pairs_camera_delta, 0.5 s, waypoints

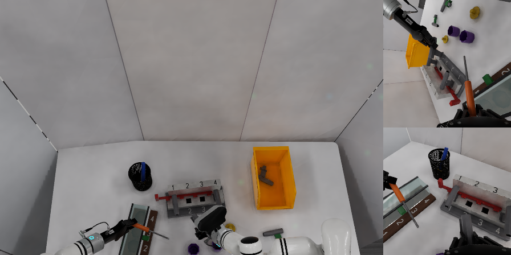R 32 334 1229, -37 3 93, 80 -50 33, 18. L -203 330 1226, 62 -18 76, -43 73 53, 15. Camera 1359, 0 -48 -88

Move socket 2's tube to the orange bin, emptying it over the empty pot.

R: position x=-27 y=+46 z=+5 rotation rx=+5.9 ry=-16.3 rz=-18.7 grip=-18 | L: position x=+0 y=+0 z=+0 grip=-15
